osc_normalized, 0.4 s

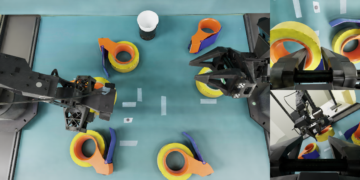R 37 -140 252, 0 100 2, 85 1 -53, 54. L -35 145 109, -4 -22 -97, -99 11 2, 26. Camera -135 -4 679, 28 4 -96, 1 -100 -4

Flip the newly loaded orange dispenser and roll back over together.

[0.001, 0.001, 0.001, 0.000, 0.000, 0.000, -0.76, 0.059, 0.084, -0.183, 0.370, -0.082, -0.162, 1.00]
